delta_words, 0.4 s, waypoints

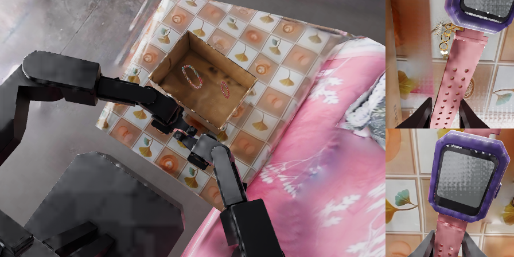R 30 866 80, 0 100 0, 52 0 85, 25. L -82 865 189, 3 100 -1, -54 0 -84, 26. Camera 947, -1 98 19, 100 1 0

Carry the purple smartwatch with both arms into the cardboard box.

R up 18 away 2 ccw 1 close 6 L up 19 away 5 ccw 1 close 8
